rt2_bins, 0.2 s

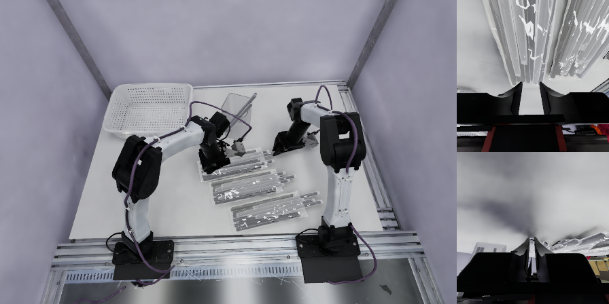R 369 -182 16, -7 24 -97, -98 -22 2, 8. L 296 84 52, 2 -15 -99, -98 -22 1, 40. Camera -186 -9 937, 52 2 -85, -3 -100 -4

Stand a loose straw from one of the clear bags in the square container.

0 131 117 135 127 128 128 255 128 128 128 128 128 128 133
